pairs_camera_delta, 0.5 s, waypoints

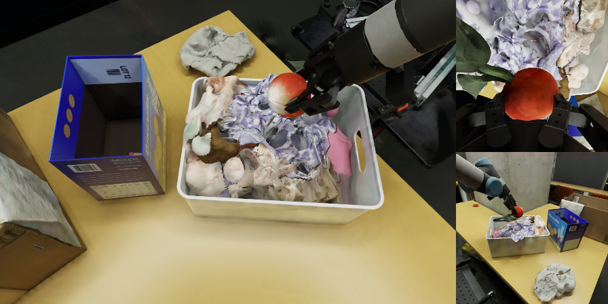R 115 -105 509, -55 24 80, -26 86 -44, 55. Camera 686, -1 -45 -89

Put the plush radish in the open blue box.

position x=-91 y=+11 z=-18 rotation rx=-17.5 ry=+14.5 rz=+23.8 grip=-40
